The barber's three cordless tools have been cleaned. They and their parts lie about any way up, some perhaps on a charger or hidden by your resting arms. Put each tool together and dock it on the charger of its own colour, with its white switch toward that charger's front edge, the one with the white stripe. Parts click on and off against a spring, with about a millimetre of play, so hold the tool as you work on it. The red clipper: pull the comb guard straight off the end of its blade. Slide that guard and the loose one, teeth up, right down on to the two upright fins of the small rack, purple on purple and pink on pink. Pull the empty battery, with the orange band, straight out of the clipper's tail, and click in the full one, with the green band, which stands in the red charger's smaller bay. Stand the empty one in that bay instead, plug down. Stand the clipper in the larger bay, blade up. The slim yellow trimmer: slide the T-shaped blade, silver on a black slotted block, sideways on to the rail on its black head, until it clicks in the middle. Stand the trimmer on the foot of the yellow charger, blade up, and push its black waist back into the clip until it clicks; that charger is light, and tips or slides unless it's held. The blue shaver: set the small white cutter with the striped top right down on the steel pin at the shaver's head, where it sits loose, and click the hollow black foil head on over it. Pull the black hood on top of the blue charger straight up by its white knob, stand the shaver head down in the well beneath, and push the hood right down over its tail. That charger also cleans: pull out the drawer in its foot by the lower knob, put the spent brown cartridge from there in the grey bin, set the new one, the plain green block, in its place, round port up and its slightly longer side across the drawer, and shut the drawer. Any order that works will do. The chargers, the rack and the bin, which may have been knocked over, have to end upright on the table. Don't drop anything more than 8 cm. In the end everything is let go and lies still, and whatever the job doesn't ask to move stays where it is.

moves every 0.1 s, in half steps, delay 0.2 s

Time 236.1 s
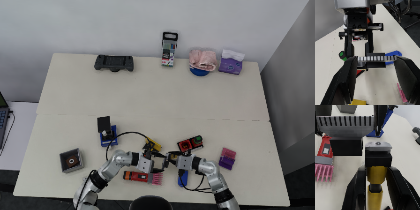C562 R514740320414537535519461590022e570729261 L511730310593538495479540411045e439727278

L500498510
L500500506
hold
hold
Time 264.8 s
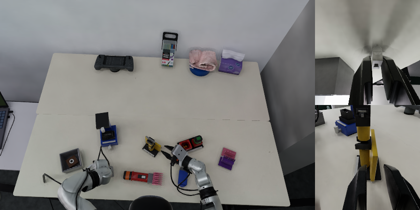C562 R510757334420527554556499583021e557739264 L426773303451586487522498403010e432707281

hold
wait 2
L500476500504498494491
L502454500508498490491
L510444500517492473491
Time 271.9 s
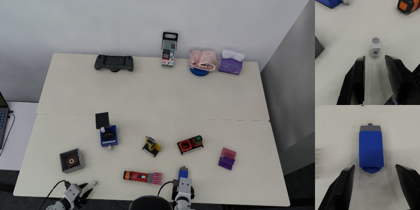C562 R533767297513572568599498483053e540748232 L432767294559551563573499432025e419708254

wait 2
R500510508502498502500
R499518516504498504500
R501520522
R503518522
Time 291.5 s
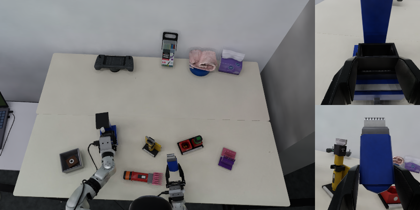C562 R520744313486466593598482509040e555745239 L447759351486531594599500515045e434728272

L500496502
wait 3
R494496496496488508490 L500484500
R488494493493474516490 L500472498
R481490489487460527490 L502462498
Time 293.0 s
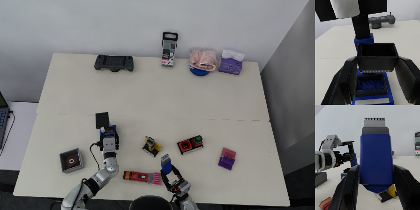C562 R512740309447468578577519561040e564739246 L452743349486510599598514512045e431724272

R485492489484452533490 L549462472542512546490
R485492489482452533490 L549464474542512546490
R483492489482450533490 L549464474542510546490
R488494491485458527490 L549468474544510548490
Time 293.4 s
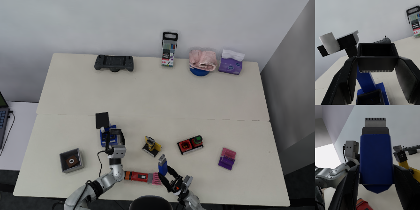C562 R508738306432461562549539578040e566736251 L460735344495481598593535512045e433726272

R490494494489466523490 L551470473544510548490
R496498498493482512490 L551474471542510548490
R500498502496494506490 L551476471542510548490e512510503
R504498504 L549476472542510548490e510508504
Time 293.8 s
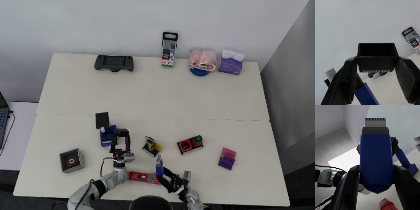C562 R505737304425454547519552583040e566736254 L470728340511453587580556520045e436728274

R504498504 L549476472544510548490
R504498504 L547476472544508548490
R504498504 L551480471544510546490
R504498504 L551484469542510546490
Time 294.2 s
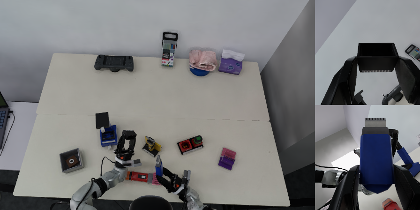C562 R505737304425454547519553583040e565736255 L477723336529438573567568531045e437728276

R504500504 L551488469542510546490
L551488469542508546490e504494508
L549488470544508546490e502492508
L549488470544508546490
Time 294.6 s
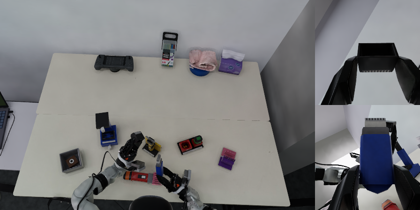C562 R505736305425453547519553583040e565736255 L486719331551432552551573545045e439725279

L549486470546508546490
L548492468544508546490
L550496466544510544490
L550500462542510544490
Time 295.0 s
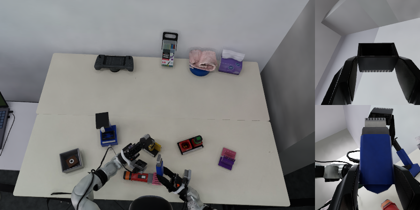C562 R506736305425453547519553583040e565736255 L495715325574439527532569565045e439722281

L550502462542510544490
L540506464536508536490
L534510468529506529490
L519510481517502517490
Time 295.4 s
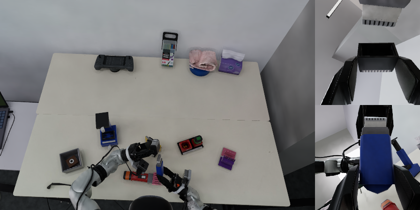C562 R506737305425453547519553583040e566736255 L504714319589456508521557579045e438717283

L508504492508500508490
hold
hold
hold
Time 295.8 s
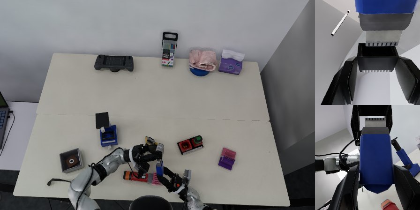C562 R506737305425453547519553583040e566736255 L506716316593462503519553583045e438715284

L496506500500496494490
L492514498498492490490
L494520494495492488490
L496522490498496492490
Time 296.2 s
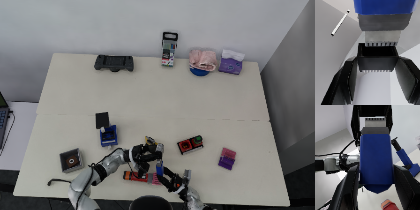C562 R506737305425453547519553583040e566736255 L506716316592461504518552583045e438716284

L500514492498498494490
L500514490
L502518490
L501518488
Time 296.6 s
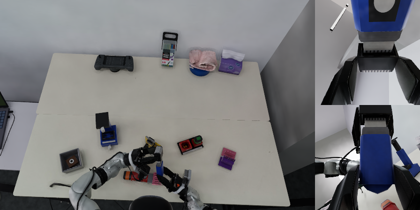C562 R506737305425453547519553583040e566736255 L505719315590457508518553583045e438719282

L502514492
L500512494
L502512492
L502514490
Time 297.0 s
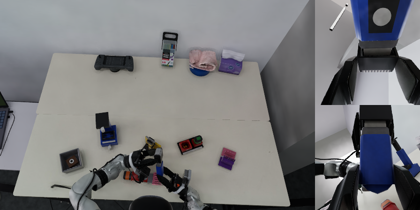C562 R506737305425453547519553583040e566736255 L505721314590457508518553583045e438720282

L502516490
L502516490
L502512492
L500508496
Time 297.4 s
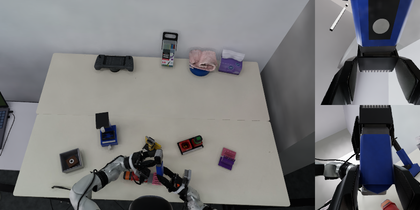C562 R506737305425453547519553583040e566736255 L506722313590457508518553583045e438721281

L500506498
L500506496
L500506496
L500506496
L500504498
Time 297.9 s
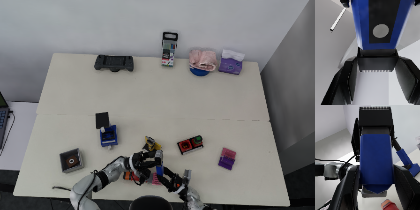C562 R506737305425453547519553583040e566736255 L506723313590457508518553583045e438721281

hold
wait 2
L502506496
L502510494
L502514492
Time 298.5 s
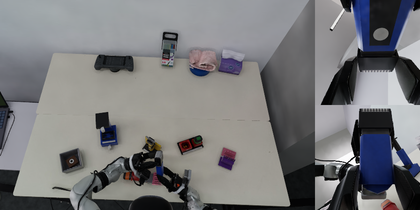C562 R506737305425453547519553583040e566736255 L506724312590457508518553583045e438722281

L502516490
L502514492
L502510494
L502504498
